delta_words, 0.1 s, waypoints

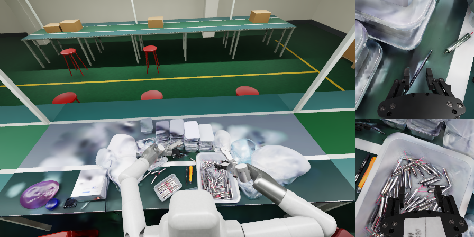R 258 971 494, -25 75 61, 93 0 37, 50. L -3 1126 669, 68 67 31, 42 0 -91, 28. Camera 1161, -2 72 69, 100 3 0

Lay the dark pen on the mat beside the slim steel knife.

R right 0 tipaway 0 open 1 L right 12 down 20 away 4 tipaway 0
